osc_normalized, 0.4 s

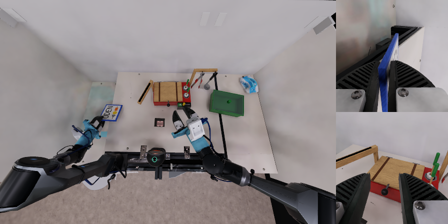R 254 -78 228, 87 41 -28, 43 -90 1, 35. L 250 409 45, 87 -5 -49, 49 -4 87, 12. Camera 115 -16 691, 28 -1 -96, 2 -100 1

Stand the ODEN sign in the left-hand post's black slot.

[0.000, 0.000, 0.000, 0.000, 0.000, 0.000, 0.26, -0.007, -0.030, 0.189, 0.029, -0.075, -0.008, 1.00]
